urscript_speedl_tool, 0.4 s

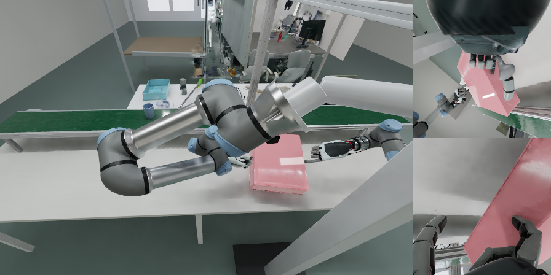R 635 807 665, -42 79 44, -86 -20 -46, 98, tips 21 77 195, 20 188 193, 5 133 125, -17 130 124, -39 129 119. L 245 769 690, 69 -14 71, 57 71 -41, 99, tips -29 70 199, -31 182 197, -13 128 130, 9 128 128, 31 129 121. Camera 807, 0 69 73, 100 0 0

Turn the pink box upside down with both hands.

speedl(in_tool([0.067, -0.027, 0.079, 0.08, 0.35, 0.28]), a=5) # right
rq_move(0) # right
set_thumb([0.000, 0.000, 0.000]) # right
set_index([0.000, 0.000, 0.000]) # right
set_middle([0.000, 0.000, 0.000]) # right
set_ring([0.000, 0.000, 0.000]) # right
set_little([0.000, 0.000, 0.000]) # right
speedl(in_tool([-0.082, 0.072, -0.010, 0.00, -0.36, -0.26]), a=5) # left
rq_move(0) # left
set_thumb([0.000, 0.000, 0.000]) # left
set_index([0.000, 0.000, 0.000]) # left
set_middle([0.000, 0.000, 0.000]) # left
set_ring([0.000, 0.000, 0.000]) # left
set_little([0.000, 0.000, 0.000]) # left
